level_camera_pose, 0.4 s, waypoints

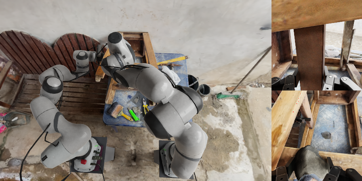R -127 876 593, -6 97 24, 100 5 4, 67. L -173 1056 762, 98 21 4, 6 -12 -99, 48. Camera 1244, -1 92 40, 100 1 0
R468719398494597524600505504067 L457764440598521504506488401048

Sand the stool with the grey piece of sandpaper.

R486719396492596526600506508027 L457764440598521504506488401008
